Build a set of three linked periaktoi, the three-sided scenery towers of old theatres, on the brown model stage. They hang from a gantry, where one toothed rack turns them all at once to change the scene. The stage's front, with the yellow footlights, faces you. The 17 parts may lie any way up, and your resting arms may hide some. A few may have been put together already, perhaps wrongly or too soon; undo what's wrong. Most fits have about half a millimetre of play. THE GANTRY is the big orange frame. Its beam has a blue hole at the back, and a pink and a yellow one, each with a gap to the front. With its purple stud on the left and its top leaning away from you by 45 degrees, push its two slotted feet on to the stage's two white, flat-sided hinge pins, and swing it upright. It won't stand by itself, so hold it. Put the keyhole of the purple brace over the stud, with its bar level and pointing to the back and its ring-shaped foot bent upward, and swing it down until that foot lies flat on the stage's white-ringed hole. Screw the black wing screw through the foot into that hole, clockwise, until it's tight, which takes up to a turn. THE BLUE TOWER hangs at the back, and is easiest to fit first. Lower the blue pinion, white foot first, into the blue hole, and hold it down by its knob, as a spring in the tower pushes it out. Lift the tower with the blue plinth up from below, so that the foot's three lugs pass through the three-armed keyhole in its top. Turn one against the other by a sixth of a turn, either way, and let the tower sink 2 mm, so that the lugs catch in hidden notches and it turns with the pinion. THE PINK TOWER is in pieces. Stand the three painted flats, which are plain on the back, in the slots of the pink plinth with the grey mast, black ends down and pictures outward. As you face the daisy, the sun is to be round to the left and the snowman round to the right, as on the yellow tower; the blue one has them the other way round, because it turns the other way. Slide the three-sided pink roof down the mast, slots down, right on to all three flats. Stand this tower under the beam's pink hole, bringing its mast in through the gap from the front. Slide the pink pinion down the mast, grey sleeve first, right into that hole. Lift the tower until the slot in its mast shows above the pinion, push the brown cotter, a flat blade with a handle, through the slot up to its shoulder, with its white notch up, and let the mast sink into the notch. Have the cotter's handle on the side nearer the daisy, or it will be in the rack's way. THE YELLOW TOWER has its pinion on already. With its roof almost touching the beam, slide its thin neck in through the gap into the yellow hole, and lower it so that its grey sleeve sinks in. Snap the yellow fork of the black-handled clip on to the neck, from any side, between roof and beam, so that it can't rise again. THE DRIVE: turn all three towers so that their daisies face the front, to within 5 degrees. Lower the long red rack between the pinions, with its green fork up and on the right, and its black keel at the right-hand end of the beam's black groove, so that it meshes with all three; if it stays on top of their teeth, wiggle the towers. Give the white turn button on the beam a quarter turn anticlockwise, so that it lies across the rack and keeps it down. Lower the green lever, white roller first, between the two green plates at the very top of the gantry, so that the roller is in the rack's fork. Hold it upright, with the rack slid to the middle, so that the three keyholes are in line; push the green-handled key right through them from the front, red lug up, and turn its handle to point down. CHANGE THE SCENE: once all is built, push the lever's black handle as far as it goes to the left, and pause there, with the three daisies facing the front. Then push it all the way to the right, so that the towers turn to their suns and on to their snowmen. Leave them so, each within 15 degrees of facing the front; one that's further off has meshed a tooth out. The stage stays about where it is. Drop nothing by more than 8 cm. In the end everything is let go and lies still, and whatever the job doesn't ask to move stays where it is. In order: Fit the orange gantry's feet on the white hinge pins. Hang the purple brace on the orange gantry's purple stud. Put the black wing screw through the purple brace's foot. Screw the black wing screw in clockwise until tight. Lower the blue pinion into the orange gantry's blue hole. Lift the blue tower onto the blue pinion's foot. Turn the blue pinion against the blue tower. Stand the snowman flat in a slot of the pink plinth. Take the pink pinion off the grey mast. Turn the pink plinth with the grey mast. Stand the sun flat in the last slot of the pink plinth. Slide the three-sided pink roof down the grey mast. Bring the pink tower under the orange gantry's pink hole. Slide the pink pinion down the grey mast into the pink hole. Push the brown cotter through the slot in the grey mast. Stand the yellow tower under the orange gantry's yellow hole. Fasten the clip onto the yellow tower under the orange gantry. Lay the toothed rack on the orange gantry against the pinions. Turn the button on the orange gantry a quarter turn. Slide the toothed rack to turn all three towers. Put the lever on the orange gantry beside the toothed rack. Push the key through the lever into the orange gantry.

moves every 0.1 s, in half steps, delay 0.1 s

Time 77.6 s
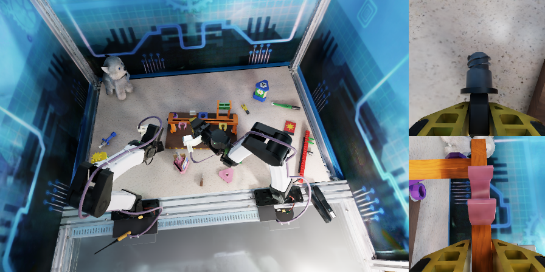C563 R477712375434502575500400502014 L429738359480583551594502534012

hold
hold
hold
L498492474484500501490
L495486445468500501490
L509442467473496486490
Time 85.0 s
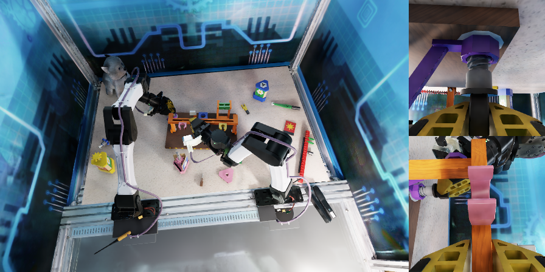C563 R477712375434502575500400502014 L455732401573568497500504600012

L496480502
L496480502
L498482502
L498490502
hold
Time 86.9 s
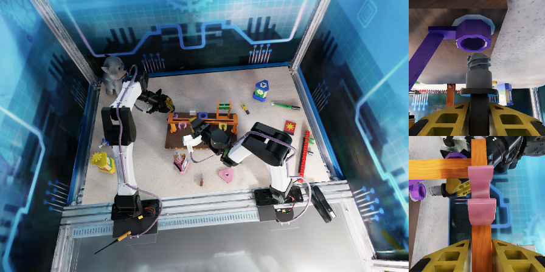C563 R477712375434502575500400502014 L454728401573568500501499600012

L504542496494506505490
L502542496494504505490
L504542496494504505490
L504542496494504505490
L502542496494504505490
L502542496494504505490
L502538496494504505490
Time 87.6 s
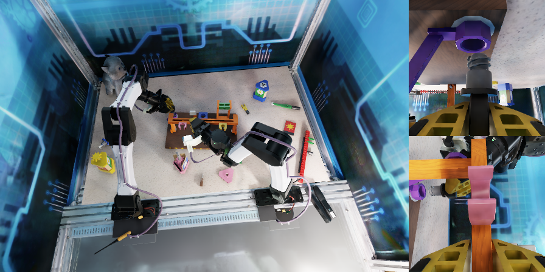C563 R477712375434502575500400502014 L454729401573568499502499600012

L500526498496502506490
L500510500
L500504502
hold
L504498502
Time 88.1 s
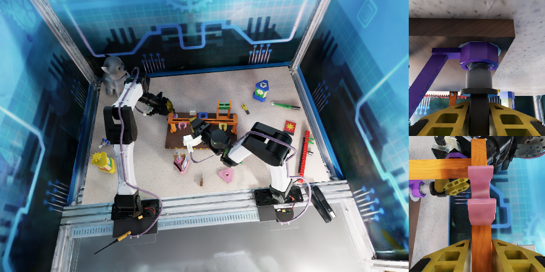C563 R477712375434502575500400502014 L453733401571570497503502600012

L504496502
L504498502
hold
hold
hold
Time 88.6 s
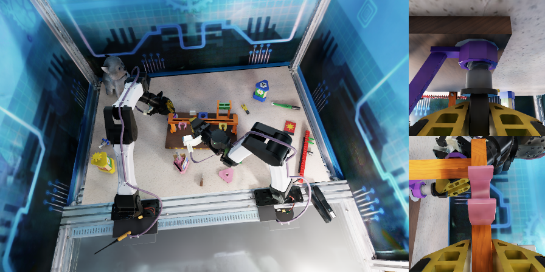C563 R477712375434502575500400502014 L454733401571570497503502600012

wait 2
L502500496500502498490
L504502494
L506502495500504498490
L508502495
L506506497
L504508498
L502508498
L500508498
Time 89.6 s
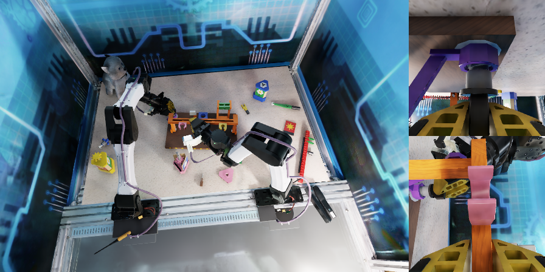C563 R477712375434502575500400502014 L455734401571570496504502600012

L500508498
L500510498
L500510498
L500510496
L500510496
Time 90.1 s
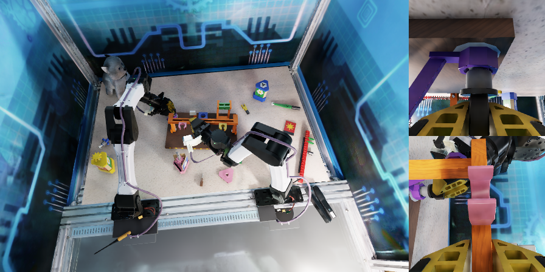C563 R477712375434502575500400502014 L455734401571570496504501600012

L500510496
L500508496
L500506496
hold
hold
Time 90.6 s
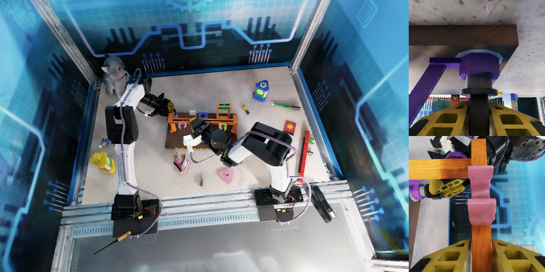C563 R477712375434502575500400502014 L455736400571570495505502600012

hold
L500496500
L500496500
L500496500
L500496500
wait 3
L500496500498500500514
L500496500498500500512
L500496498498500500510
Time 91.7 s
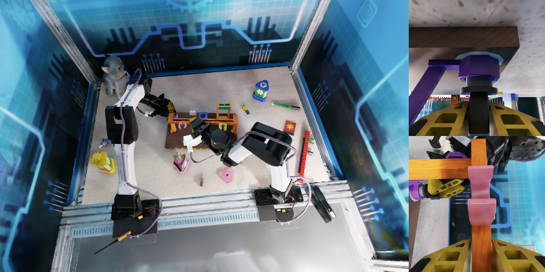C563 R477712375434502575500400502014 L455736400572570495505501600018

hold
hold
hold
hold
hold
hold
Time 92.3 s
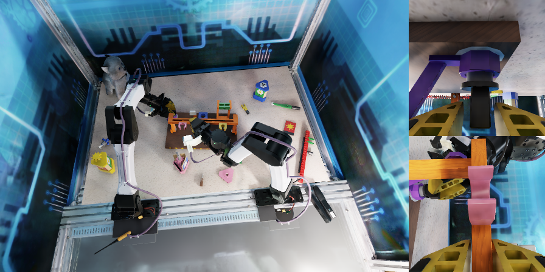C563 R477712375434502575500400502014 L455735400572569495505502600023

hold
L498504502
L500504502
L500504502
L498506500
